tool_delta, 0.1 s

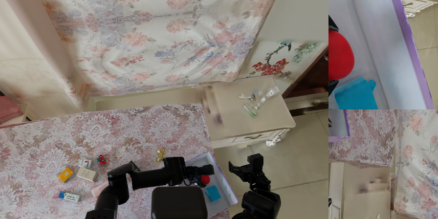R 375 1124 325, -22 60 77, 97 4 25, 94. L 230 1322 280, 58 81 3, 6 0 -100, 66. Camera 1359, 1 88 47, 100 -1 0

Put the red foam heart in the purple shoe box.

R500500500500500500501 L499500504500500500486
